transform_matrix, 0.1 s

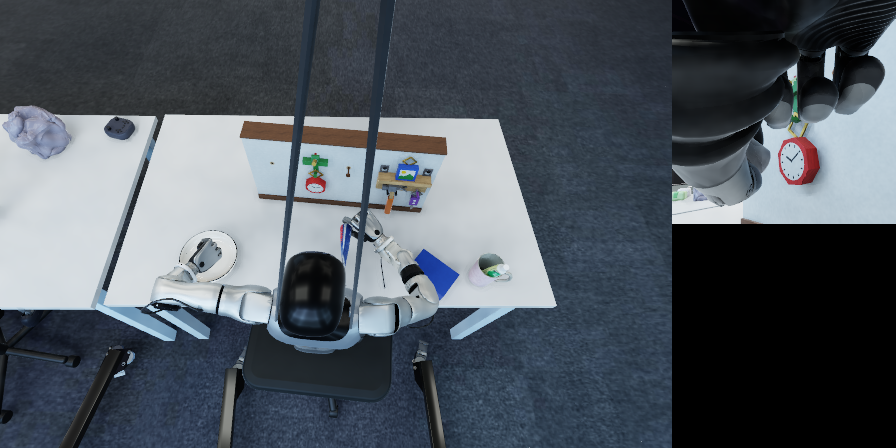R 321 -50 119, 5 87 -50, 44 43 79, 16, tips -41 78 127, -38 108 127, -32 75 77, -47 78 73, -57 81 60. L 213 366 78, 53 38 -76, 62 -78 4, 12, tips 15 83 128, 12 108 127, 14 81 76, 29 84 75, 42 84 66. Camera -196 -47 1057, 48 3 -88, 9 -100 2
right matrix: -0.897 0.439 0.049 0.321 0.257 0.429 0.866 -0.050 0.360 0.789 -0.498 0.119; gripper: 0.016; thumb: -0.041 0.078 0.127; index: -0.038 0.108 0.127; middle: -0.032 0.075 0.077; ring: -0.047 0.078 0.073; little: -0.057 0.081 0.060
left matrix: 0.579 0.623 0.526 0.213 0.496 -0.781 0.379 0.366 0.646 0.042 -0.762 0.078; gripper: 0.012; thumb: 0.015 0.083 0.128; index: 0.012 0.108 0.127; middle: 0.014 0.081 0.076; ring: 0.029 0.084 0.075; little: 0.042 0.084 0.066

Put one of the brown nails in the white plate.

right matrix: -0.897 0.439 0.049 0.321 0.257 0.429 0.866 -0.050 0.359 0.790 -0.498 0.118; gripper: 0.000; index: -0.038 0.107 0.127
left matrix: 0.584 0.651 0.485 0.197 0.507 -0.759 0.408 0.374 0.634 0.007 -0.773 0.070; gripper: 0.000
